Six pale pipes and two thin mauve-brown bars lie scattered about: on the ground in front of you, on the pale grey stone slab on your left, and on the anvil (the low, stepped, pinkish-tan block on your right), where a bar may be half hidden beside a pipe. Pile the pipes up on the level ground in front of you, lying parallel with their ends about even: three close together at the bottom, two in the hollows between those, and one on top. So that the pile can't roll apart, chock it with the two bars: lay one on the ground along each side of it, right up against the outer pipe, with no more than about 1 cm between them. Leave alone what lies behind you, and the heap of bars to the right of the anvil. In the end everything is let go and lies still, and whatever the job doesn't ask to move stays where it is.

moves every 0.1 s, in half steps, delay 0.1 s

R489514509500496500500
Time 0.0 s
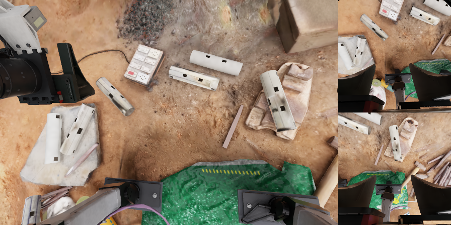C572 R572576277501587550600500497087 L432576286502586550600500495087

R479528518500494500500
R457554534500486500500
R438568544500480500500
R422586549500470500500
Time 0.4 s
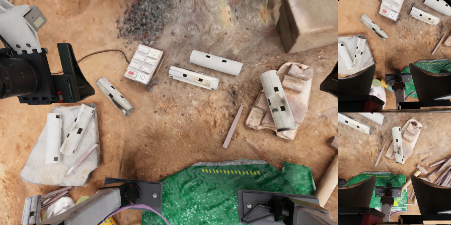C572 R568583282498587549600500504087 L432576286502586550600500495087

R416596553500466498500
R412604556498462498500
R411608560496456498500
R413616562494452499500
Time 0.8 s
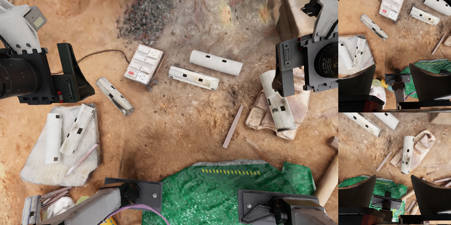C572 R553601294488586549597499525087 L432576286502586550600500495087

R409618560494446499500
R405614560496442498500
R403614561496440500500
R403614559496438500500
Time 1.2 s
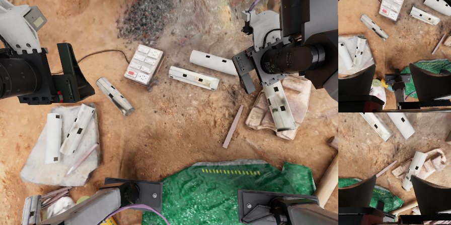C572 R539621306477588542587499550087 L432576286502586550600500495087

R403614559496438500500
R399608567500442502500
R396594577506446503500
R395590581506450505500
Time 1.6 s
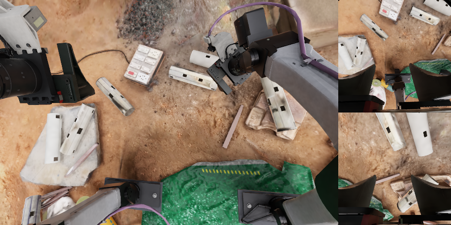C572 R525643315468590529570501572087 L432576286502586550600500495087

R394590579506450505500
R400586577506452505500
R406580570506454505500
R422556555506462505500
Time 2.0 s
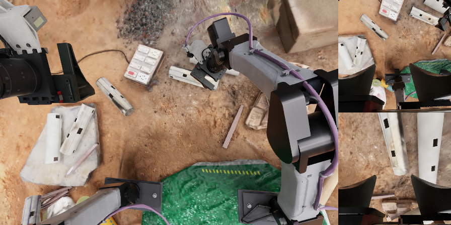C572 R511661328462590522552502585087 L432576286502586550600500495087

R437538540505468506500
R458512524505478506500
R469498517505486506500
R479492508503490506500
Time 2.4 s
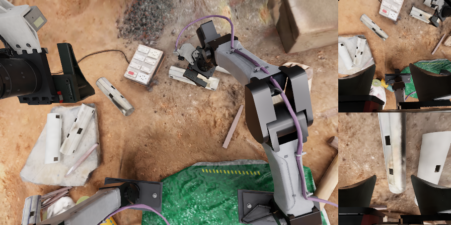C572 R506666332460590518543501590087 L432576286502586550600500495087

R478496506503492506500
R480500502500494504500
R482502502500494504500
R484502499500496504500
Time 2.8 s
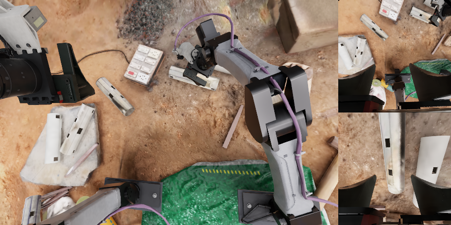C572 R505665333458589518542501591087 L432576286502586550600500495087

R488500499
R494498501
hold
hold
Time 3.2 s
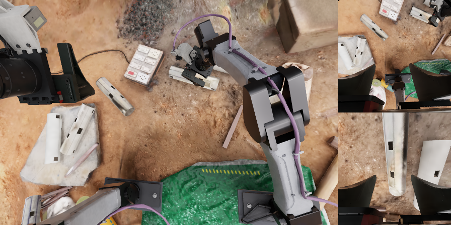C572 R503666332457589517540502592087 L432576286502586550600500495087

hold
hold
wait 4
R505500508505496510500
R507500513510494521500
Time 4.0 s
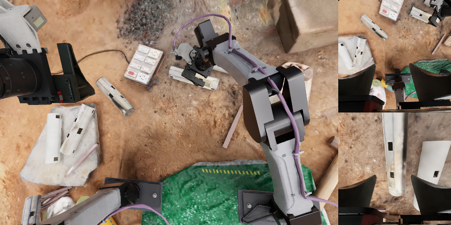C572 R502665334455587519539500592087 L432576286502586550600500495087

R510504501504494518500
R517500486497496510500
R516486497
R514486495
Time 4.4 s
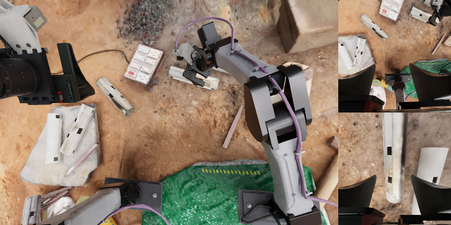C572 R501667334449584519536501593087 L432576286502586550600500495087

R514486495
R514486497
R512480501
R509474507
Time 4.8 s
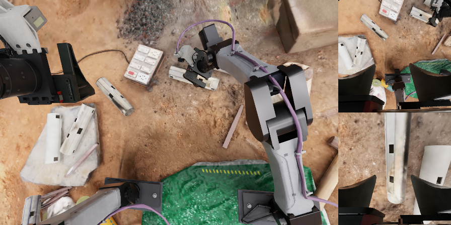C572 R503669333448584518536503593087 L432576286502586550600500495087

R503478506
R500486502
hold
R500504496
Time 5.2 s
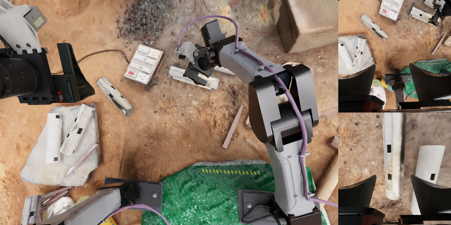C572 R503665334447583520536501593087 L432576286502586550600500495087

R500504498
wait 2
R484522505
R467542511
R457564518
R451588518
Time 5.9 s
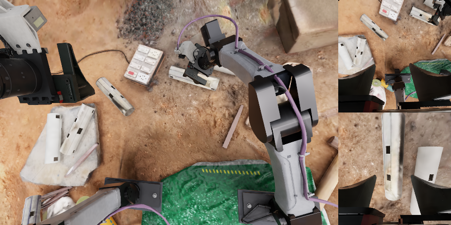C572 R501666337446581523536498593087 L432576286502586550600500495087

R454596504492502497500
R460588499492502497500
R474558500494504497500 L493518507498498500500
R484538501496504496500 L487534513496494498500
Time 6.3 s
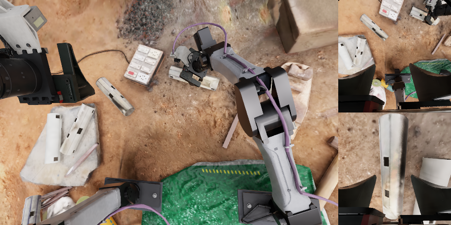C572 R496675337446582520535501594087 L432576286502587550600500495087

R490530501498504496486 L474570524492486497500
R492532497496504496486 L463594531490478495500
R494536495495504494460 L451620534483470493500
R494536495495504494466 L447632537479462492500
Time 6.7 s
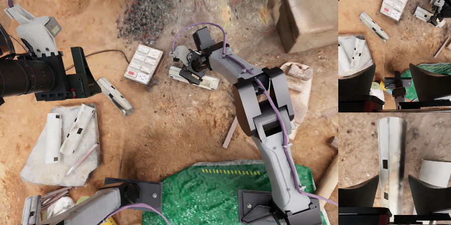C572 R495675338446582520536501593066 L428588291501588547600499501087

R494532497497502494480 L445640541475456490500
R498532496497500494481 L443642539473452490500
R491474509508502501481 L441642539473448490500
R484416519517504509490 L441640539473446492500
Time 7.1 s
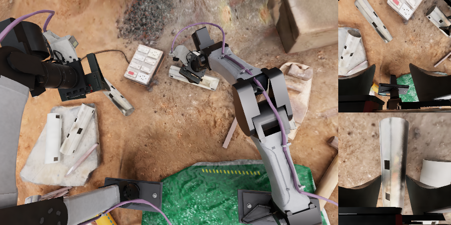C572 R495675338446582520537502593060 L420612300497594535598495520087

R485400487515530509490 L441640541475450492500
R484384455511552507490 L441640541477452494500
R485376425503576508490 L438634546479454494500
R477366422505590512490 L433626556482454496500
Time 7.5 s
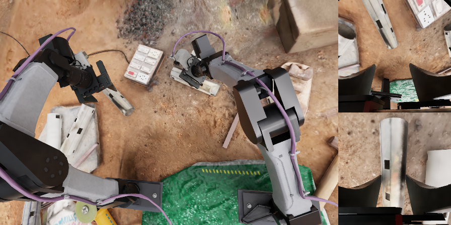C572 R496674331452583528551500586060 L412638306496598519590495543087

R479374422507600511490 L429606566486456499500
R487386421507606511490 L429594566488458499500
R498414410507612507490 L441566555492464501500
R505438397508614505490 L450546545494470503500
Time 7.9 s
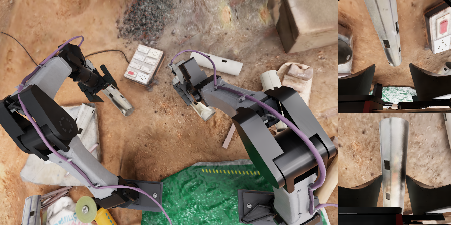C572 R494668307473587541585501552060 L402661316498600506579498562087

R507462401510604505490 L466518527496480504500
R506478407514594505490 L476502520500488504500
R507484439516576505490 L483494510500492504500
R507484467518562504490 L485494507502494504500
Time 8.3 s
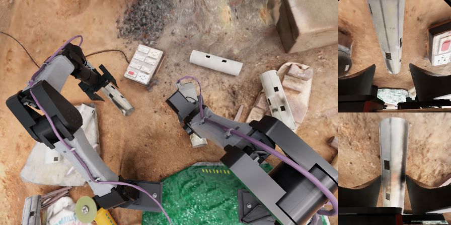C572 R495673284497590543599496514059 L399663319497600504575499566087

R504468502521544506490 L486498505500494504500
R504460522521530506490 L486498503500494504500
R502458526518518504490 L486498503500494504500
R502458526516512503490 L490500501
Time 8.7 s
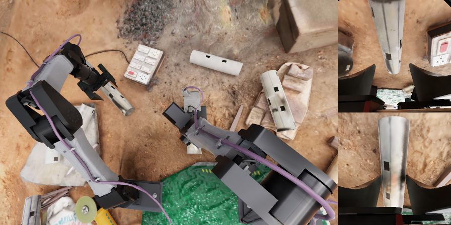C572 R495674281503589545600498498059 L398663320496600504574500568087

R502458524516508501490 L494500501
R502458524516506501490
R500460522514504501490
R496466518512502503490
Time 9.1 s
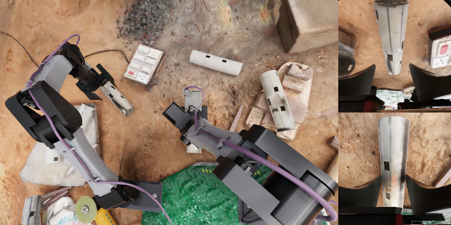C572 R496673282504588547600497496059 L397663320495600504573501569087

R497478512508502501490
R498494504
hold
hold
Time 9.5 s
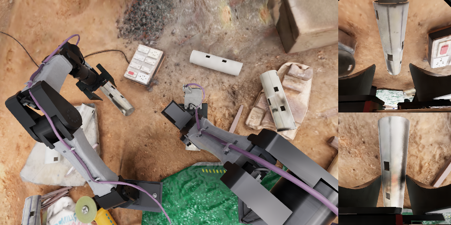C572 R496669284505586551600498494059 L397663320495600504573501569087

hold
R499510510 L513510489498500498500
R500518522498498500490 L526520478
R500526526 L531546469494500497500
R498536528498496500490 L529560467494500497500
R502544524 L517558486
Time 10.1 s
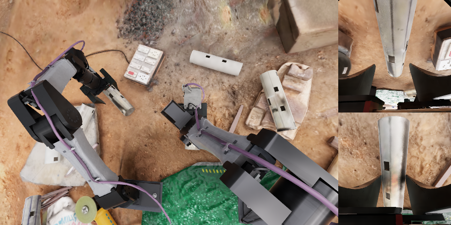C572 R495670286503585552600499495059 L399669317496600502572502570087

R504544518496496498490 L515564491
R501538512494496499490 L513564491498502498500
R499532510494496501490 L515562489
R511550489486496495490 L515540489
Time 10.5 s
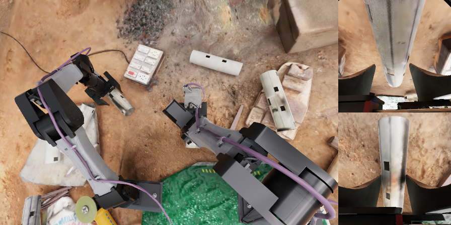C572 R495673287503585553600499495059 L399677317495600504572501570087

R522568472479494492490 L513522493498502498500
R522562472479496494514 L512512495500502498486
R518550476481496494511 L512508495500502498486
R518544476484496495509 L513508493500502498460
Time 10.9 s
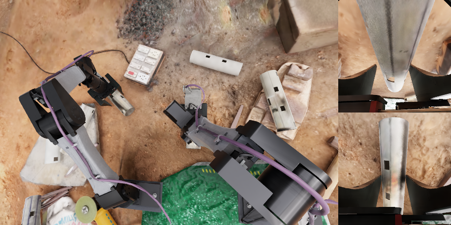C572 R496675286504586551600498495065 L399680317495600504572501570077

R518542474484496495500 L513508493500502498466
R517526464484496495500 L509508487496502500480
R516508454483496493500 L509508487496502500481
R527482470483484493500 L500462502504502502481
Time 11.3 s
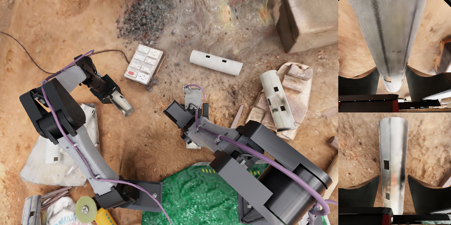C572 R496674286505586550600497496070 L399680318496600505572500570060

R532462493488472495500 L489414517510500503490
R549472538487448491506 L505372510510508499490
R573494574485428487506 L521330508514514497490
R583518599484414483507 L559316513524526494490
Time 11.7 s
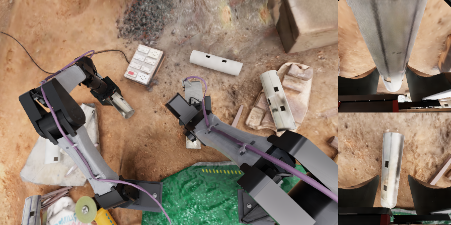C572 R502663293499585552599496510075 L402676312500600495572504569060

R568522611487404487500 L594316514533536491490
R554530616489402489500 L640348496531546483490
R554546612487402489500 L671390477526550476490
R558556611487402487506 L678426465522550472490
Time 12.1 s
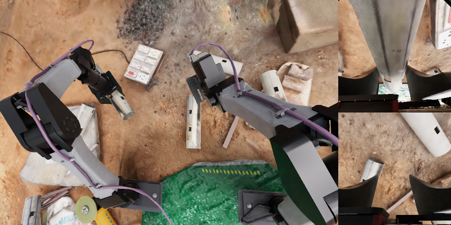C572 R513657315487584553591489539078 L415660309502600501582497557060

R556556618491400491506 L673442459519550470490
R548562614495402492505 L669444461521548470490
R541572605497404494500 L669442463523546468490
R527578574498418496500 L669452463521544468490
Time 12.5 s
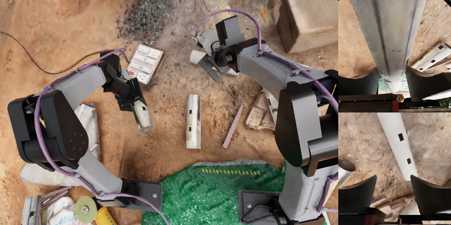C572 R527656341475586545565480574085 L445660296515599498594486531060

R514580551498432498500 L671464457517544468490
R499576516494452503500 L653494461513542469490
R492572497491468507500 L635514462511540469490
R490572481487478509500 L592524478510532471490
